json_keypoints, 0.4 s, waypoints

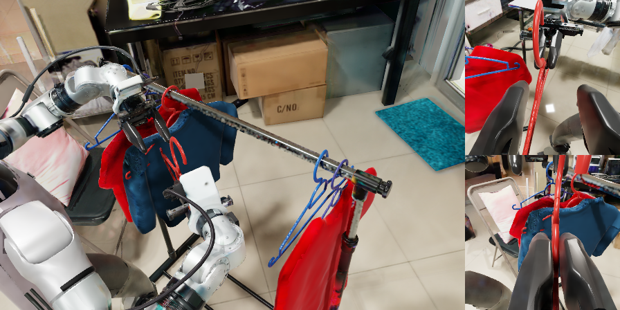R 247 -143 209, 39 92 -10, 92 -39 1, 5. L 265 -55 258, -26 -91 -32, -96 27 1, 41. Camera -54 -559 735, 53 51 -68, 64 -77 -7
{"right": {"points": [200.7, -252.8, 220.9, 235.6, -138.0, 208.6, 258.5, -147.6, 209.0]}, "left": {"points": [295.8, 54.4, 296.4, 235.4, -46.6, 258.0, 294.2, -63.0, 257.1]}}

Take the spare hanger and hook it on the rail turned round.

{"right": {"points": [200.9, -257.5, 225.9, 231.1, -141.4, 215.2, 250.0, -148.0, 215.0]}, "left": {"points": [289.5, 3.2, 289.4, 227.7, -94.4, 247.7, 277.1, -111.5, 247.3]}}
